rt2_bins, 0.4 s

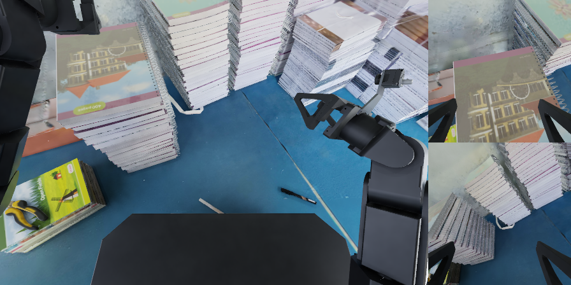R 493 -185 468, 85 47 -26, 27 -80 -54, 99. L 623 317 560, 74 12 -67, 11 -99 -5, 99. Base. Camera 218 27 779, 49 0 -87, 0 -100 0

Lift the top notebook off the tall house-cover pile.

0 113 137 143 179 135 138 2 160 133 115 116 154 150 2 128 128 128
